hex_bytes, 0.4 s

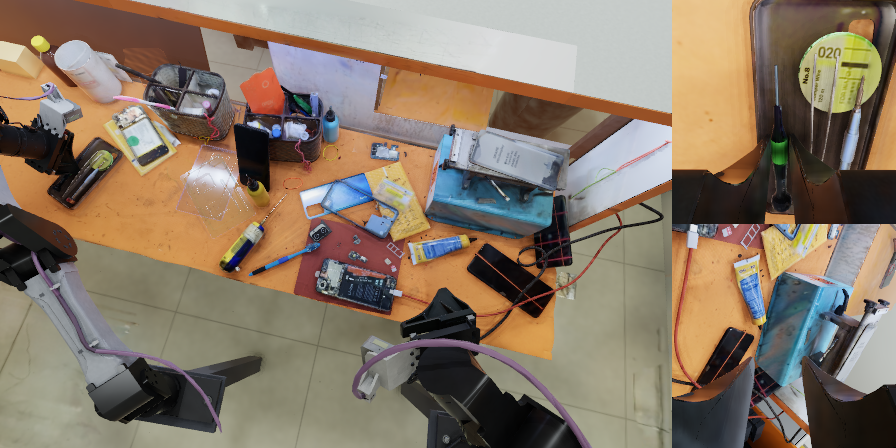R 160 573 42, -20 70 68, -13 -71 69, 36. L -603 755 366, 20 93 33, 85 0 -52, 13. Camera 774, 0 96 29, 100 0 0

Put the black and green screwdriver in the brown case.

80080080080080080095F8037F780180A7ED7DFACA
